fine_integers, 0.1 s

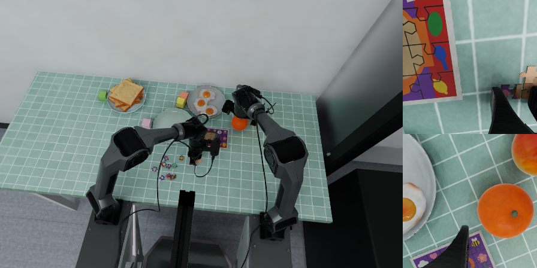R 404 -168 101, 23 -10 -97, -40 -92 0, 99. L 253 3 15, 0 0 -100, -99 11 0, 28. Camera -153 -37 979, 46 3 -89, 9 -100 2
40368,-16771,10084,30025,-6208,3831,9887,25281,330,1454,-20884,23427,44,2761

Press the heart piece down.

40381,-16773,10071,30020,-6200,3843,9980,25467,323,2131,-20883,23427,44,2860
